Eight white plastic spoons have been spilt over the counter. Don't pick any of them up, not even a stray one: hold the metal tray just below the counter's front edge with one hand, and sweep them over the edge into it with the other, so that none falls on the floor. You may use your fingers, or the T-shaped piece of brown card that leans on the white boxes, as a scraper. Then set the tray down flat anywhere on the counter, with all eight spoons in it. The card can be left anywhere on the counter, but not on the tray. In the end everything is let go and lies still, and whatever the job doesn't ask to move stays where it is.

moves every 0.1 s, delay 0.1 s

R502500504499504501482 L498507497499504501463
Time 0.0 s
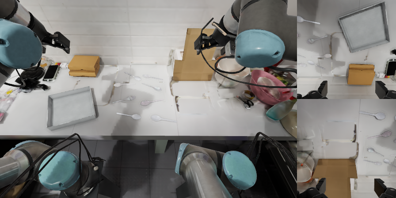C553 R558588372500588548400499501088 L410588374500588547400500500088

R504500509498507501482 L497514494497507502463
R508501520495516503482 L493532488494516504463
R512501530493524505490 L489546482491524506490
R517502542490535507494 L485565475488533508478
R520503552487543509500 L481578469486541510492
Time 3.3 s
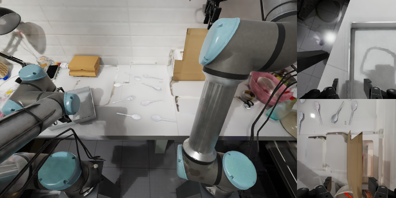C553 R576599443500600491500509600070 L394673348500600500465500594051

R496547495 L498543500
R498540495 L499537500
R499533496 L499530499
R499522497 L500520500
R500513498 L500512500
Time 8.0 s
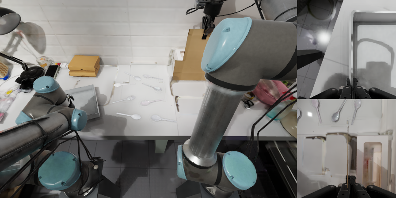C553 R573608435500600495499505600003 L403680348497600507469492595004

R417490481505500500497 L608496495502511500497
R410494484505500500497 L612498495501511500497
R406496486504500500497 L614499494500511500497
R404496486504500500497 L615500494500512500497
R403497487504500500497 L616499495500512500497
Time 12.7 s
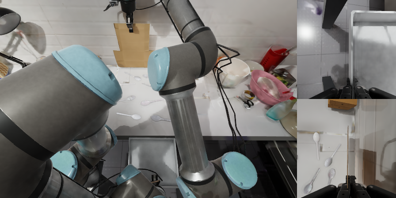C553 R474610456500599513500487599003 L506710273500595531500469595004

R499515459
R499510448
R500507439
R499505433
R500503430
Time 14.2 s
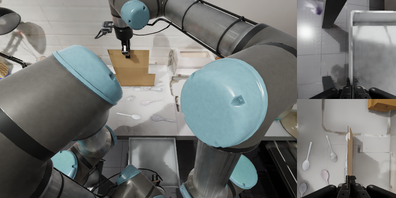C553 R473615402500599513499487599003 L506710273500595531500469595004

R500486486
R511477504
R522469516
R545472528498500500497
R564479536496500500497
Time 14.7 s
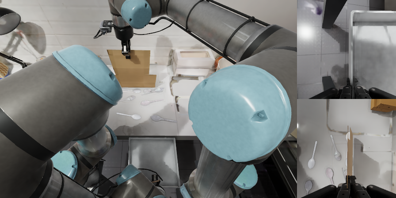C553 R475610398500599513500487599003 L506710273500595531500469595004

R580487541495500501497
R589492543494500501497
R593495544494500501497
R594496544494500500497
R586497539495500500497
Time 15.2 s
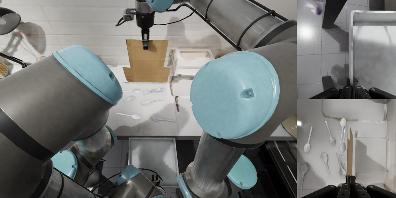C553 R498606410500600508500492600003 L506710273500595531500469595004

R577498535495500500497
R560500527496500500497
R545500521
R528501513
R516501508
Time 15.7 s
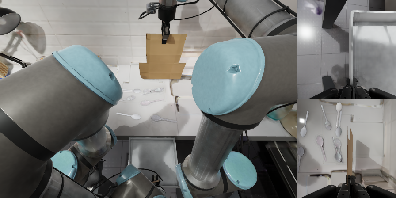C553 R519605420500600504500496600003 L506710273500595531500469595004

R508501504
R504501503
R502501502
R501501501
hold
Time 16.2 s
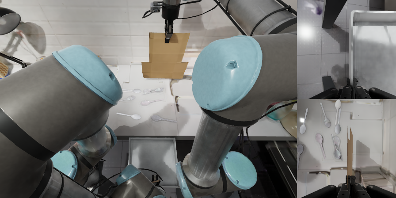C553 R523605421500600504500496600003 L506710273500595531500469595004

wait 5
R498509500 L503500500
R495517499 L506500500
R494525494 L508500500
R492530489 L509500500
R494526478 L507500500
R496520469 L505500500
R498513455 L503500500
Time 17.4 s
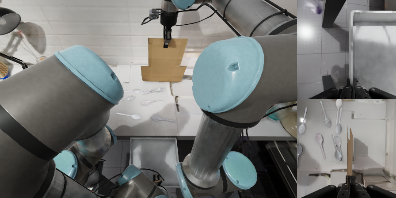C553 R521613419500600503500497600003 L508710273500595530500470595004

R499508444
R499505435
R500503430
R500502427
R500501425
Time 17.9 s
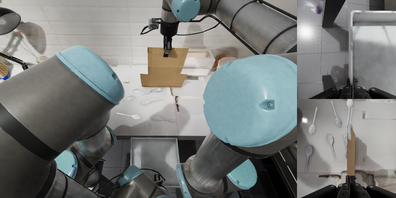C553 R521615401500600503500497600003 L509710273500595531500469595004

R500501425
R500501424
R500501424
R501502424
R501502424
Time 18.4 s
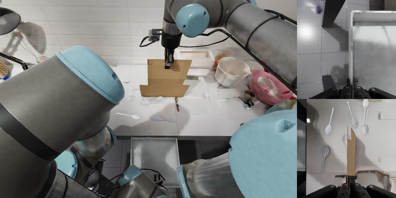C553 R521615381500600503500497600003 L509710273500595531500469595004

R501502424
R501502424
R501502424
R501502426
R501502427
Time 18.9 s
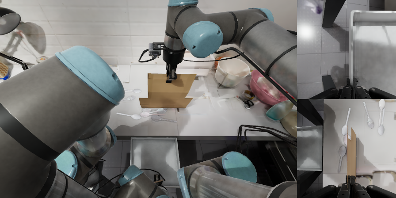C553 R521615358500600504500496600003 L509710273500595531500469595004

R501502432
R501502437
R500502442
R500502445
R500501447
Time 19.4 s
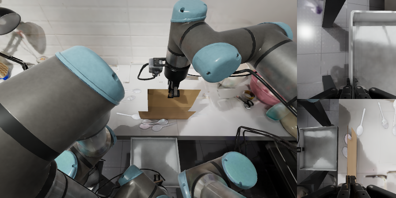C553 R521615339500600504500496600003 L509710273500595531500469595004

R501501448
R501501449
R501502449
R501502450
R501502450
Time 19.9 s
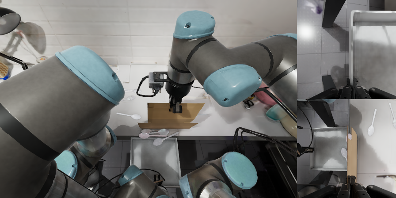C553 R521615322500600504500496600003 L509710273500595531500469595004

R501502456
R501501461
R501492474
R501483485
R498470506
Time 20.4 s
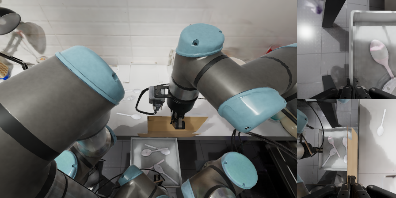C553 R521615310500600503500497600003 L509710273500595531500469595004

R495458525
R488465553
R483474576
R478485593
R475493604499499500497
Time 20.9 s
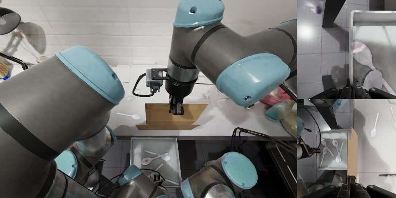C553 R518606320500600503500497600003 L509710273500595531500469595004

R469497608499497500497
R465500609499495500497
R457501607499492500497
R451502605499489500497
R444503602499486500497
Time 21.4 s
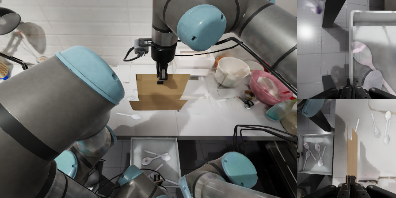C553 R509604352500600502496498600003 L509710273500595531500469595004

R439503599498483499497
R435504596498481499497
R433504595498480499497
R432504594498480499497
R431504593498480499497
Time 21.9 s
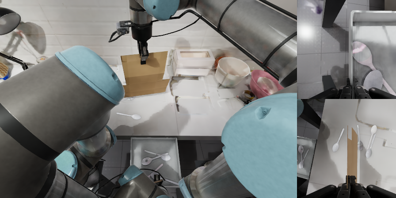C553 R489605385501600500477500597003 L509710273500595531500469595004

R431504592497480500497
R431504592497480500497
R437504584498481500497
R443504576498483500497
R456504558499487499497
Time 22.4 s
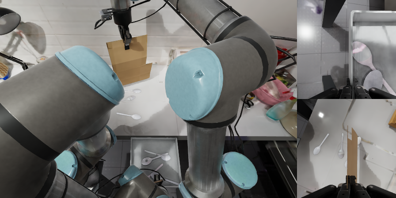C553 R469605412501600498458502591003 L509710273500595531500469595004

R467504543499490499497
R479503527499494499497
R488502515499496500497
R494501508
R497501503
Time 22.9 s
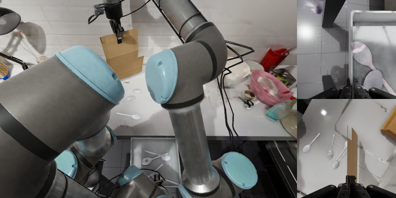C553 R461606422502600497451504587003 L509710273500595531500469595004

R498501501
hold
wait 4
R500508501 L496500500
R500517501 L491500500
R502525497 L487500500
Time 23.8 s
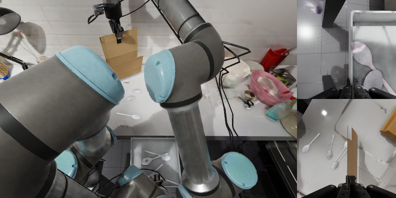C553 R460607423501600496450504586003 L509710273500595531500469595004

R505528493 L484500500
R511524482 L483500499
R516519473 L482500499
R524512460 L482500500
R530507450 L482500500
